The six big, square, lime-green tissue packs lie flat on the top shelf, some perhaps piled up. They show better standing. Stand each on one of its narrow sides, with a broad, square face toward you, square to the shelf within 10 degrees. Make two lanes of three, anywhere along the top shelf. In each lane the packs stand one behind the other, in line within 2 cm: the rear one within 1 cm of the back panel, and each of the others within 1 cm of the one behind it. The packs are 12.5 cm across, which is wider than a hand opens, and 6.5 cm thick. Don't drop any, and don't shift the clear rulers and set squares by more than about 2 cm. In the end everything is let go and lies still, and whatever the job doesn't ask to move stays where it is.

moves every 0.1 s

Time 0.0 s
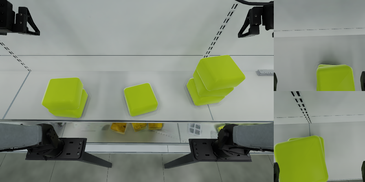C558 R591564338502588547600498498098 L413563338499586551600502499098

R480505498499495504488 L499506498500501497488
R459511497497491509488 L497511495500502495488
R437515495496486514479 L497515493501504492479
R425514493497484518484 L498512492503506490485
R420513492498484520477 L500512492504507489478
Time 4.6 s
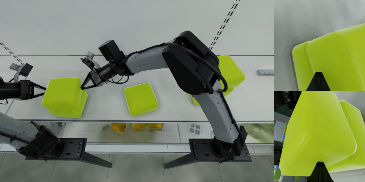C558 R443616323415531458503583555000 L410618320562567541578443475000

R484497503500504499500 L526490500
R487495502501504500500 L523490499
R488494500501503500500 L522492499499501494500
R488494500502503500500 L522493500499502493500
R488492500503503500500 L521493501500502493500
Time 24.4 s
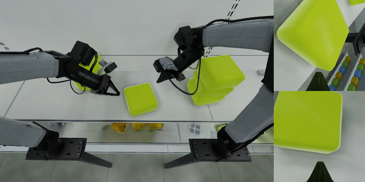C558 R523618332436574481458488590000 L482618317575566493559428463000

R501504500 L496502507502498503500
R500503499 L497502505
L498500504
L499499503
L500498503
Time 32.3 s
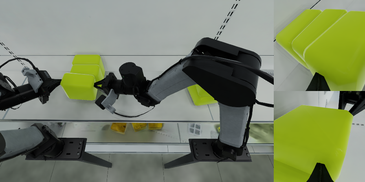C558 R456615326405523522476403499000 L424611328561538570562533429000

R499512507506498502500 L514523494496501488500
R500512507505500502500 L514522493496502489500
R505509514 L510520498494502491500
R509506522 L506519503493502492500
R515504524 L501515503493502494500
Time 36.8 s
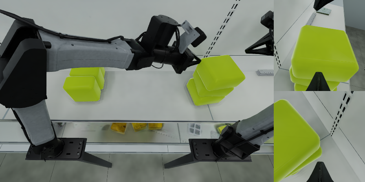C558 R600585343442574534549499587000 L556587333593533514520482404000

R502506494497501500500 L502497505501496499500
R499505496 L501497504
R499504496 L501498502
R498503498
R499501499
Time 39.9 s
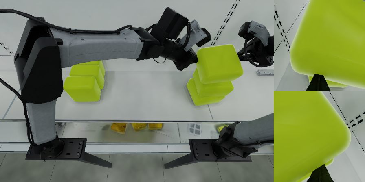C558 R587588340455581538542482589000 L554591340584551518525494403000

R413462516530477503500 L453444506532515505500
R408476509525478505500 L449454504533517506500
R406486502519478505500 L448464499532519508500
R406491498516477504500 L449474495531521509500
R406491497516476502500 L451479493530522510500
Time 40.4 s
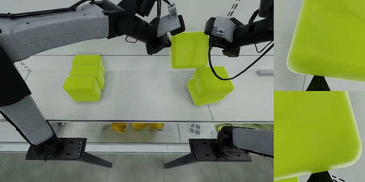C558 R561582349456570556516445582000 L528582350574560531514531406000

R407494496516474501500 L453488490529523510500
R408496496517473500500 L454497488528524511500
R416508495518472498500 L458515486527525512500
R423519495519472497500 L463530485525525514500
R436534493518472495500 L475548483524525515500
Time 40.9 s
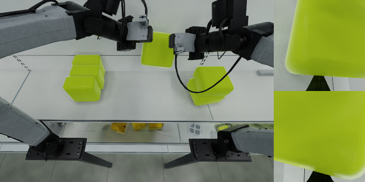C558 R537589353452561563492425566000 L504585355566561544494563423000

R446543491518471493500 L485558482523524515500
R455543489518471492500 L492559480520522514500
R459539487518471492500 L494557479518521513500
R465527487515474494500 L495546479514518510500
R470518488513477496500 L495540480510516508500
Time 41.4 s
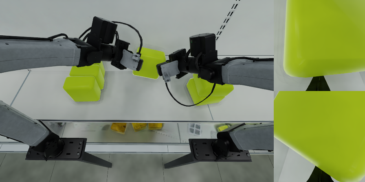C558 R531611354448556564469417547000 L498605356561559553471579446000

R473504490509481499500 L499528480504514506500
R474495490506484501500 L501520482500511504500
R475488492505487503500 L502514483498509501500
R476486492504488505500 L502513483497508500500
R476487492504489505500 L502513483496507500500
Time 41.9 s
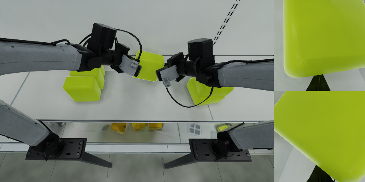C558 R530614353447556563463417542000 L497608355561559553465580451000

R476487493503489505500 L502513483496507500500
R478486494503490506500 L503510485496507499500
R481485495503491506500 L506505486497507498500
R484486496502492506500 L509500488498506497500
R485488495501493505500 L510498488498507497500
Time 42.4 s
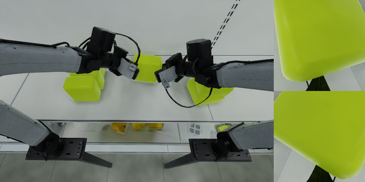C558 R528614352445555562461417540000 L495611354560561552463578450000

R485487496501493505500 L510497489498506497500
R485487496501493505500 L511497489498506497500
R486488496501494505500 L510497489498506497500
R486488496501494505500 L510497489498506497500
R486488496501494505500 L510497489498506497500
R486488496501494505500 L510497489498506497500
R486488496501494505500 L510497489498506497500
R486488496501494505500 L510497489498506497500
R486488496501494505500 L510497489498506497500
R486488496501494505500 L510497489498506497500
R485489507506494505500 L511498500504506497500
R485490518511494505500 L511500512511506497500
R486496523513493504500 L511505517515507498500
R488503521511493502500 L511512515515508499500
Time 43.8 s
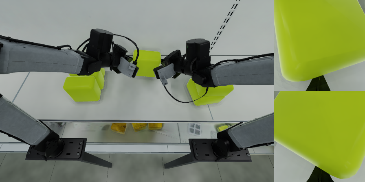C558 R528613360444546569463412529000 L494611361560552560464585462000

R487509511509492502500 L511517507512507500500
R488514503508492502500 L510521501510507500500
R488518496504492502500 L511523496505506500500
R489521493500492502500 L510523494502505500500
R494515498498492502500 L505514500500505499500
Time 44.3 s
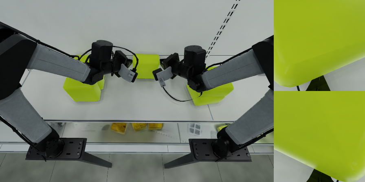C558 R527618364443537573463409518000 L494619364561545565463589473000

R500513504497493501500 L500510506499505499500
R505510505496494501500 L496506506498505499500
R511508507496496500500 L492501507498504499500
R518504502497498499500 L487496504
R525502499 L481493502
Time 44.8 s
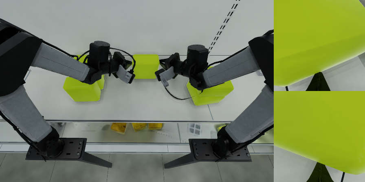C558 R527619364435537566464408515000 L493621363567546559462589474000

R530489499492506502500 L483478496493498497500
R533476500486511506500 L484464491487495495500
R539460502481517511500 L489443489483492489500
R543449506479521515500 L494430493481490485500
R550447505478524517500 L509428493479488483500
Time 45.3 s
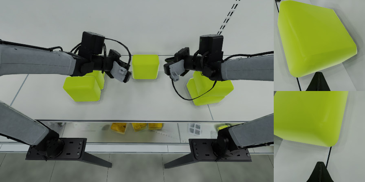C558 R535609358433546558475412541000 L491612352570556543465580452000

R555451503476524517500 L521433491477488482500
R561464498474524517500 L536451489474488483500
R564473495474523517500 L546465488471488483500
R565483491474522517500 L551477490469487484500
R565489489475521517500 L551490492467487486500
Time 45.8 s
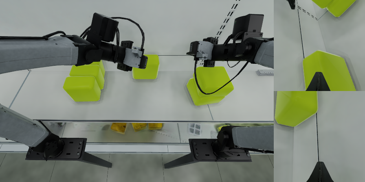C558 R555598354435554554507434575000 L510598342580553526482564425000

R565493487475520516500 L551495492465487488500
R565496487475519516500 L552493493466487487500
R565500487475518515500 L555488495467487486500
R565503486476517513500 L555489495466487486500
R565506485477515512500 L556494499465487487500
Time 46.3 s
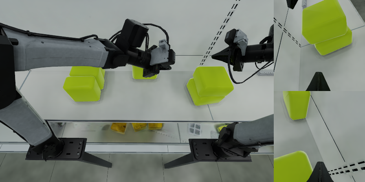C558 R578595346431556546539475589000 L534598333588547508493530405000

R565510484477514511500 L557498504464488488500
R562516483478512510500 L553503514466488489500
R558520482478511508500 L548507522467489490500
R547520483482508505500 L536506526473489492500
R538520483484506503500 L527505526478490494500
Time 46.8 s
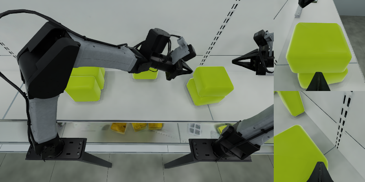C558 R597598344427553543555508583000 L555604335594535497500492400000

R525516484487503499500 L515498522486491496500
R518513485490501497500 L508492519492492497500
R513511485491500496500 L503490517497493498500
R512510485491501497500 L503490518499493499500
R512511485491501497500 L502491518501493499500
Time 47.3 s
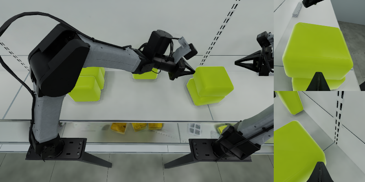C558 R600600343427553543556511582000 L557604335594533495501482402000

R512511485491501497500 L502491519501493499500
R510510488492500497500 L500496517501493500500
R506508491494499497500 L499499514501494501500
R503506494497499497500 L499502510501496501500
R501503497 L499502508500497501500
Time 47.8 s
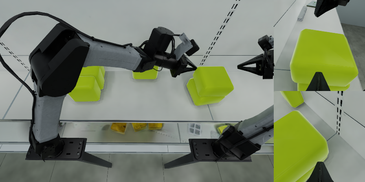C558 R602602340429558539557515581000 L558602338595532499505483402000

R500501498 L498502505
L498501504
L498500503
L499500502
hold
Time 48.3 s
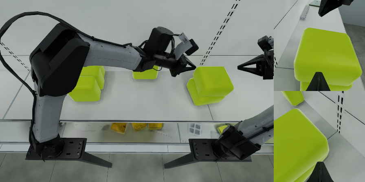C558 R603602340429559539557515581000 L558603339595532501507482402000

hold
hold
R498514500 L502515500
R497528501 L503529500
R494535499 L504540500
R492535498497500504500 L502544498
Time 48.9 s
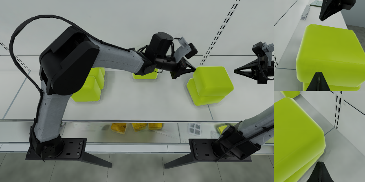C558 R603610340431560541557510581000 L560609341595530501506484402000

R485528498496500505500 L506537496
R478522498496500505500 L511529495
R469510497496500504500 L518515492
R461500496497500504500 L525500490
R468491497499501503500 L523491487
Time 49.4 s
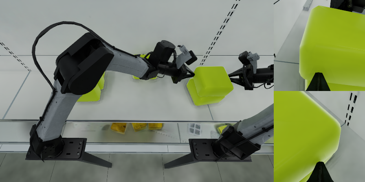C558 R597618339431561539557511582000 L563618343594534502509482402000

R477488498499502504500 L517491485
R478492498497500507500 L515492483501503498500
R479494499498499507500 L514493482501503498500
R480494499499499507500 L514490481501504498500
R480493499499499507500 L514487481502504498500
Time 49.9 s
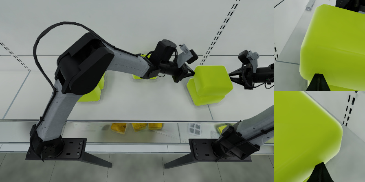C558 R596617338433562541559511580000 L564618344594535504511481402000

R479485499499498506500 L515476480502504498500
R479477500500498506500 L516464480502504497500
R480471501502498506500 L516455479504505497500
R481466504504497506500 L516446478506506495500
R480460507510494504500 L513434476512508496500
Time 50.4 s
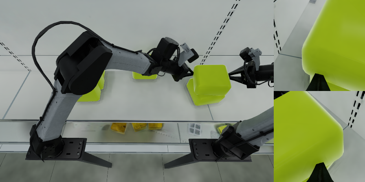C558 R594611336433563538558514580000 L563619345590543506516478404000

R481455508515492502500 L511422475517510496500
R474450509522489500500 L501408474525513497500
R469448509527487498500 L493400473530515497500
R455455508530485496500 L479407473534517498500
R446463506531485496500 L470417475536518498500
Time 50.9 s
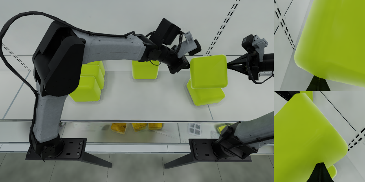C558 R584596338432558545546486588000 L553605345582556512514500401000

R436477501528484498500 L462434473535519500500
R431489495521485502500 L458453468533520503500
R433495493516486504500 L461465467531520504500
R435495490513487505500 L465472465529521505500
R437495489512487505500 L467477465527521505500
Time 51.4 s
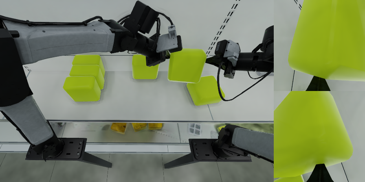C558 R562593339430549552524447581000 L530594346574561527504537407000

R438496488511487504500 L467482464525521506500
R437499488511486503500 L467489464524521507500
R437501488512485502500 L466495465524521508500
R440507488512485500500 L467505465523521509500
R443513488513484499500 L469514466522522509500
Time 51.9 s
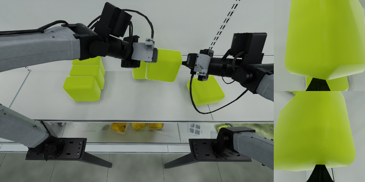C558 R540595337425540552508427568000 L508594343565564541489562422000

R451521490514485498500 L475523469522521508500
R457527491514484497500 L480529472521521508500
R465532491513485497500 L488534472518520509500
R470531492514485496500 L493535473516519509500
R477525492512487496500 L498528474512517506500
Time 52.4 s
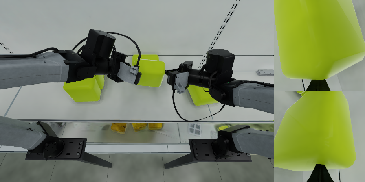C558 R528608337420534550496415553000 L495607341559563551471575441000

R481519492510488497500 L501522475510516504500
R486508493507490499500 L506509478506514500500
R488501493504492500500 L509502479503513499500
R490497493502493501500 L511497480502512497500
R490496494502494501500 L512496480501511496500
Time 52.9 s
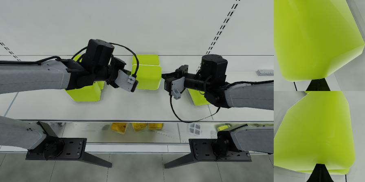C558 R526612336419534548491412547000 L493612340558563552464577447000

R490496494502494501500 L512496480500510496500
R490496494502494502500 L511496480500510496500
R492496495501494502500 L512496482500510496500
R493497496500495502500 L513496483499509496500
R494497496500496501500 L513497485498509496500
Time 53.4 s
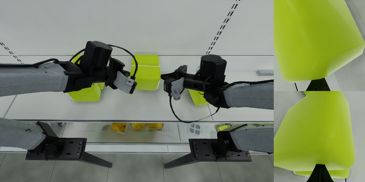C558 R525612336418533547490412546000 L492612339558562553463578449000

R495496497500497501500 L514497486498508496500
R495495497501497501500 L514496486498508496500
R495495497501497501500 L514496486498508496500
R495495497501497501500 L514496487498508496500
R495495497501497501500 L514496487498508496500
R495495497501497501500 L514496487498508496500
R495495497501497501500 L514496487498508496500
R495495497500497501500 L514496487498508496500
R495495497500497502500 L514496487498508496500
R495496509501497502500 L517497498498508496500
R496497520501497501500 L519499509498508496500
R498498528501497501500 L520501518498508495500
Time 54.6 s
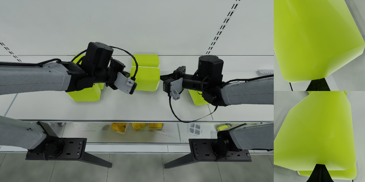C558 R525616337418536545489414549000 L492615340557564552462577448000

R499492535504498502500 L521495525499508494500
R499494529505498503500 L519498519500508494500
R499500521505498503500 L517504512500508494500
R499505513504497502500 L516509504499508494500
R498510509502498502500 L514514501499507495500
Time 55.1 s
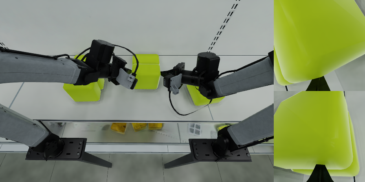C558 R526618345417532545490411545000 L493618348560561552462578451000

R500510513 L508512503498506496500
R503510516 L502510505496506497500
R508505516 L497507505496506497500
R513501516 L493504507497504498500
R519497510 L487501503497503499500
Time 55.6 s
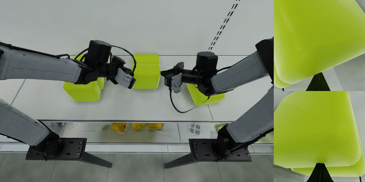C558 R527621347414531540489412546000 L493619349565559548462579452000

R525494505501503499500 L481498498
R527483506495507501500 L482479499493497496500
R528471508489511503500 L483460502489493492500
R538471510482515506500 L492439506485490487500
R549475513478518508500 L501420513483487482500
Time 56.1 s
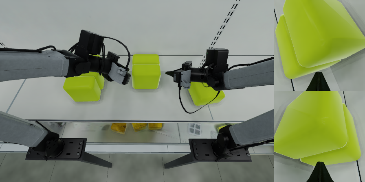C558 R535616344415536537495423563000 L491609345570561538467574442000

R557484512475519509500 L523425508481485479500
R557488509475518509500 L539440503479484479500
R555488508477516508500 L553470495475485481500
R554488507479515507500 L558490493472484483500
R553490508481514506500 L558505497471483485500
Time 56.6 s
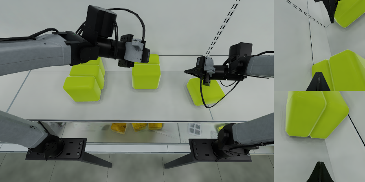C558 R555613343417541537520459589000 L513588340583547530490565425000

R554496507481513505500 L557508501471481486500
R555499505480513504500 L559504503472480485500
R557500505480513503500 L562503503472479485500
R559501503479512503500 L564508503471479485500
R561505501477512503500 L565512505471479485500
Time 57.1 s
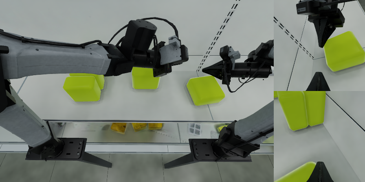C558 R573610343416542536539500592000 L543589332590536523508539408000

R562511499476511502500 L552535509474480488500
R561516495474510501500 L540554513478481491500
R556521492473509500500 L519570518484483497500
R552524490473508500500 L504577520489485502500
R542523488476506500500 L494568520492487504500
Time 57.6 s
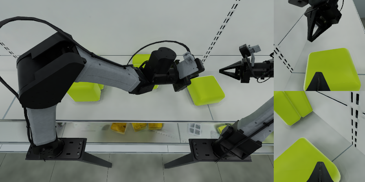C558 R593614344417544534550531581000 L559605330593526525520519404000

R535521487478505500500 L490564518494489506500
R524516488484502499500 L489547516495490506500
R517511489488501498500 L489534516496491506500
R512509489491500497500 L490523516497491505500
R512507489492500497500 L490521516497491505500
